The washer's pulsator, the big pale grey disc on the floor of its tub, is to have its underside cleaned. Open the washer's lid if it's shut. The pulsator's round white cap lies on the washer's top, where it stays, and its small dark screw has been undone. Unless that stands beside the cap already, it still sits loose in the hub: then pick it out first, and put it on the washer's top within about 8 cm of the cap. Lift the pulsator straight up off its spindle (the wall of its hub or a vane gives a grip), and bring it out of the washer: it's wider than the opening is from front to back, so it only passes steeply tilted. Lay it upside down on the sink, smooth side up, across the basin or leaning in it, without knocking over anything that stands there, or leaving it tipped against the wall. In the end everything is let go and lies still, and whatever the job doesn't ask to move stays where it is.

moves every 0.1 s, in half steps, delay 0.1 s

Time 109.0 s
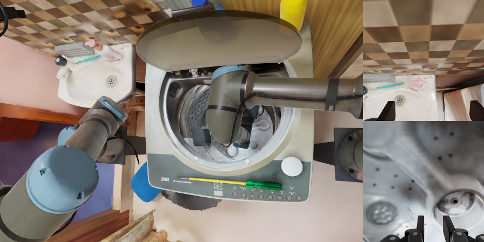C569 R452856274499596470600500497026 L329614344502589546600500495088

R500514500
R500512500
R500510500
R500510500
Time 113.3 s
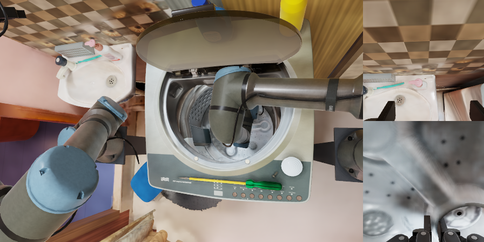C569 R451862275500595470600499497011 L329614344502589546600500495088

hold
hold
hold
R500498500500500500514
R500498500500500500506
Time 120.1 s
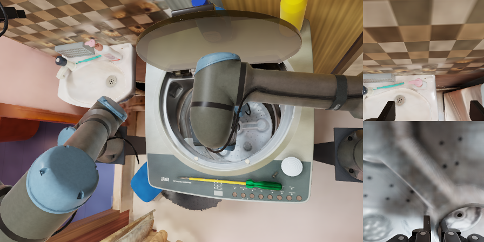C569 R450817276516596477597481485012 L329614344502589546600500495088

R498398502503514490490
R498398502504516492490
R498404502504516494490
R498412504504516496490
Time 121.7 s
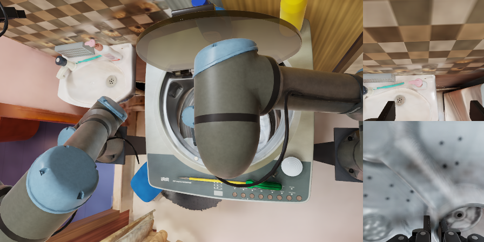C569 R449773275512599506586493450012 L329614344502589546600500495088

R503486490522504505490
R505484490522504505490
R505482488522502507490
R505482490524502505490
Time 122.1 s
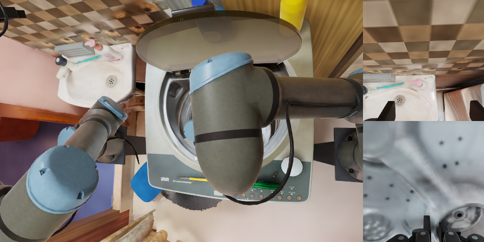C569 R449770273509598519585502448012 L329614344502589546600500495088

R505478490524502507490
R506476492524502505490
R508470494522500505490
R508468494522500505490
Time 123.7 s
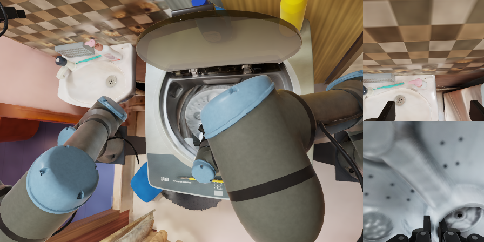C569 R453743273498581559585532458012 L329614344502589546600500495088

R500444508518494501490
R498444506520494499490
R496436504524494497490
R496432504526492495490
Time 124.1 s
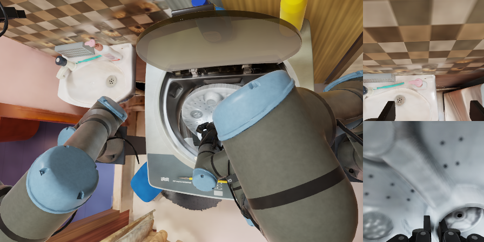C569 R453733274496573568586537465012 L329614344502589546600500495088

R496426504526490493490
R498424506524492491490
R498416506523492489490
R498410506523492489490
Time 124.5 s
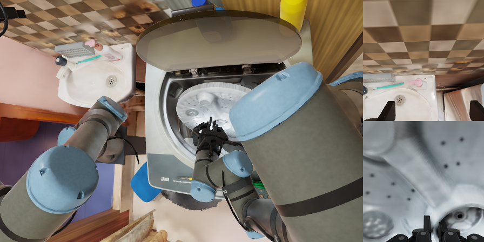C569 R452717275496561579591535477012 L329614344502589546600500495088

R496402506525490485490
R496396506527492481490
R494390506527494477490
R496388506525494477490
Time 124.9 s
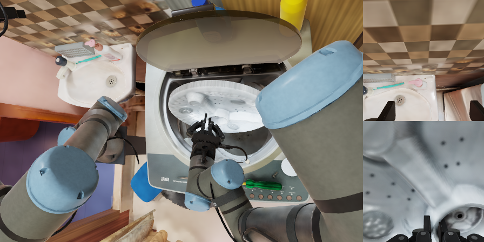C569 R452701276499549587595528485012 L329614344502589546600500495088

R496388506523496475490
R496392508523496475490
R496432504515498483490
R498470502506498494490
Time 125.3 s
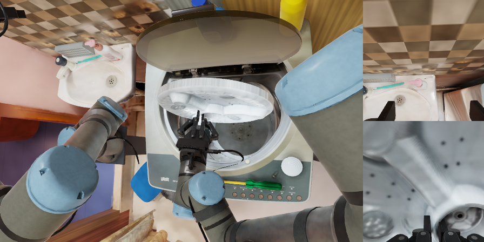C569 R452682277503537593598515490012 L329614344502589546600500495088

hold
hold
hold
hold
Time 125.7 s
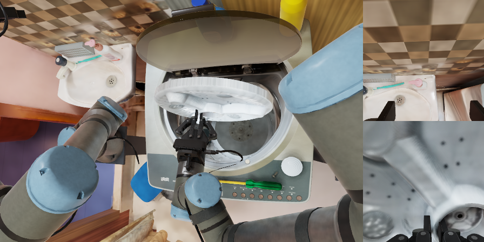C569 R452682277503537593598516490012 L329614344502589546600500495088

L506500500500502500500
L526498501498508500500
L556496499494516498500
L586492496490524499500
L608490490488530499500
L629488481486536499500
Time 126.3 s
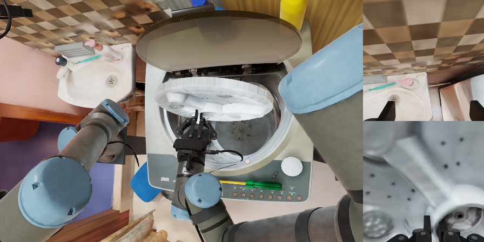C569 R452682277503537593598516491012 L342613343508591541598499482088

L643486469484542501500
L652484454482546503500
L655482438480550505500
L652482424480550507500
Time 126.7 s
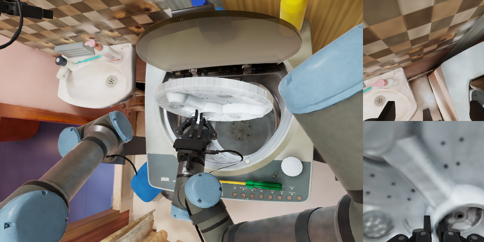C569 R452682277503537593598516491012 L372610334517595525588496452088

L646482410482552509500
L633482401485550511500
L619480394485550511500
L601482393487546511500
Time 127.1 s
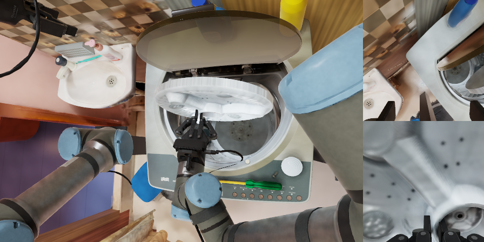C569 R452682277503537593598516491012 L393607319517598511572495430088

L585482398489542511500
L567484406493538510500
L550486421495532510500
L533490438496524508500
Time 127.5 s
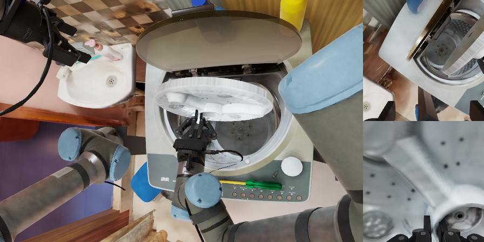C569 R452682277503537593598516491012 L407604301512599502553495415088

L520494463496514506500
L509496484498506502500
L502498498
hold
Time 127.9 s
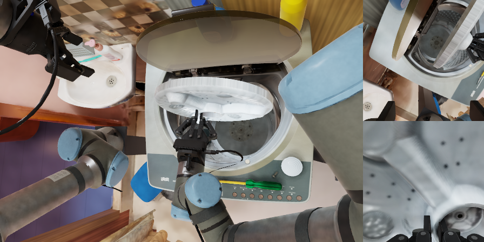C569 R452682277503537593598516491012 L409604297510600499547495412088

hold
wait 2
L522508505500506500500
L579536514496526502500
L657580514492550506500
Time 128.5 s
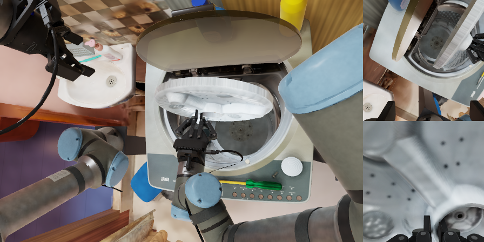C569 R452682277503537593598516491012 L413605297510600499544495410088

L718622493488570509500
L740650456488574509500
L714650425488566509500
L647614430492544506500
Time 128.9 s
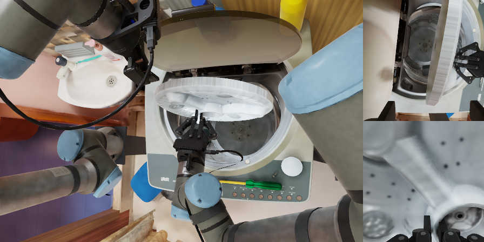C569 R452682277503537593598516491012 L453629292502599489502489401088

L568556460496522504500
L517514489
hold
hold
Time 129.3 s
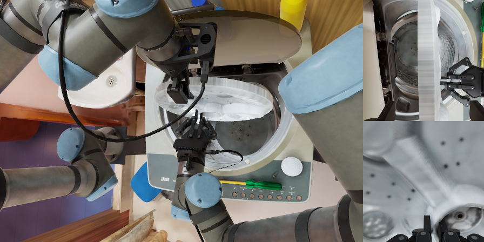C569 R452682277503537593598516491012 L461636287499599487493487401088

hold
hold
L500510502500500500480
L500518504500498500480
L498522504500498500481
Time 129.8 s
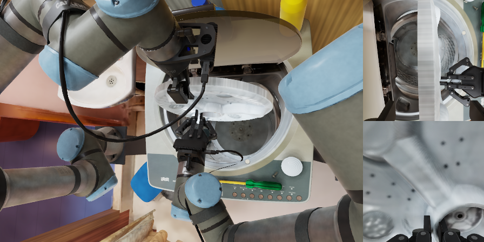C569 R452682277503537593598516491012 L461638287499599488493488401070

L498522502500500500491
L498520498500500500494
L498520498500500500494
L498516496
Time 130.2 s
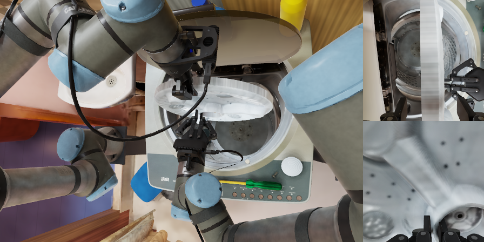C569 R452682277503537593598516491012 L461641287499599488494488401062

L498514498500500500493
L500512498500500500493
L498512498500500500493
L498510498
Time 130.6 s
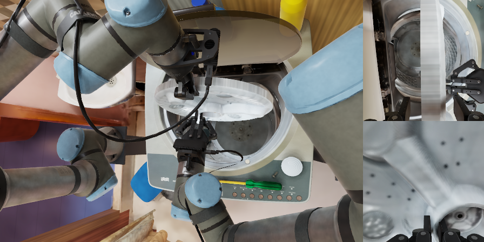C569 R452682277503537593598516491012 L461643287499599488493488401055

L498512496
L500508498
L498508498
L498506498500500500495
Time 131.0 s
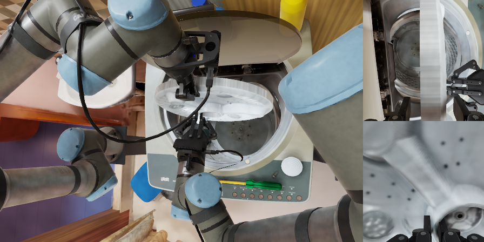C569 R452682277503537593598516491012 L461644287499599488493488401055

L498508498500500500495
L498506498
L498506498
L498506498
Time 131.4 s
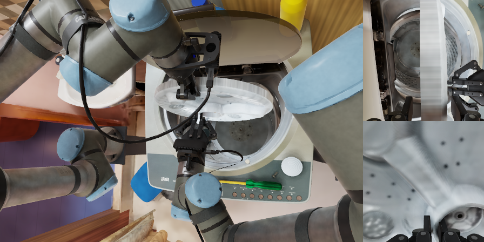C569 R452682277503537593598516491012 L461645287499599488493488401050

L500506498
L498508498
L498508498
L498508498
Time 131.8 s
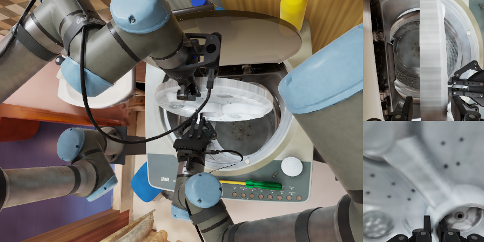C569 R452682277503537593598516491012 L461646287499599488493488401050

L500506498
L498504498500500500489
L498504498498500500489
L498502500498500502481
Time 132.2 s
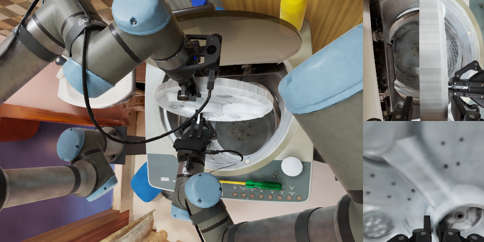C569 R452682277503537593598516491012 L461647287499599488493488401040

L498502498500500500491
L500500500500500500461
L500500500500500500469
L500500500500500500469
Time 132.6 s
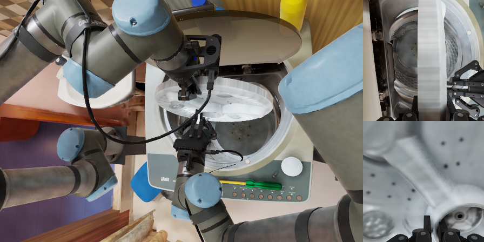C569 R451682277503537593598516491012 L461647287499599487494487401031

L500500500500500500469
hold
hold
hold
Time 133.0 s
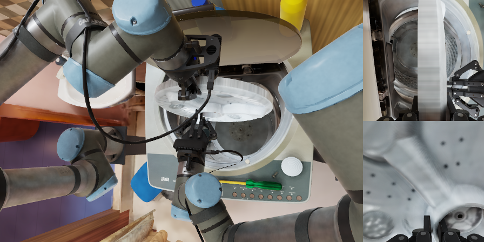C569 R451682277503537593598516491012 L461647287499599487493487401031

hold
R500500500500500500520
R500500500500500500520
R500500498500500500520
R500500498500500500512
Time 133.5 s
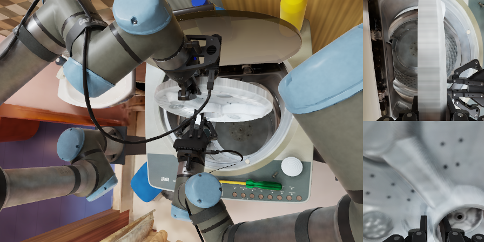C569 R452682277503537593598516491031 L461647286499599487494487401031

R499498490
R499498484
R499498478
R499498480
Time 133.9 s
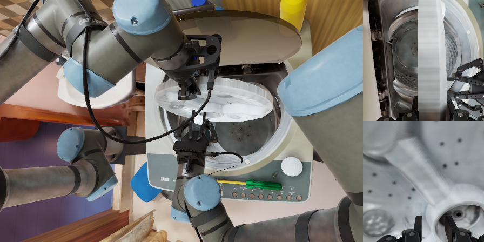C569 R451682275503537593598515491032 L461647287499599487494487401031

R497498482
R497498484
R497500486
R499500488
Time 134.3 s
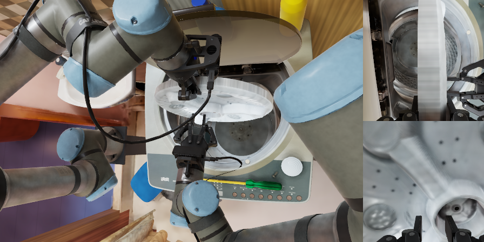C569 R451681272503537593598515491032 L461647287499599487494487401031

R499500488
R499498490
R499498490
R500498492
